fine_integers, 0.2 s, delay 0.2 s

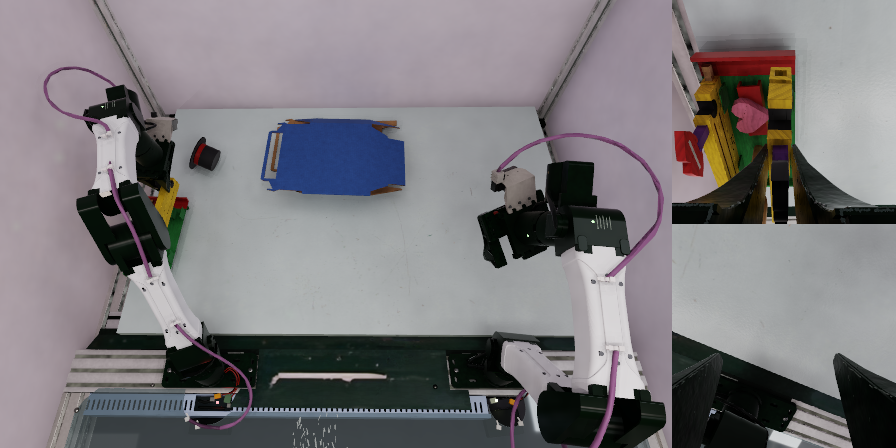R 199 -297 211, 48 22 -85, 42 -91 0, 82. L 402 447 136, 22 0 -98, -9 -100 -2, 16. Camera -163 11 941, 49 3 -87, 0 -100 -3
19949,-29693,21054,-28424,-6176,-8133,8212,40223,44680,13597,-31077,1456,-3479,1591

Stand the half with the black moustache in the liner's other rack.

19684,-29901,20477,-28642,-6297,-7603,8260,37964,44627,11666,-31495,730,-1980,32
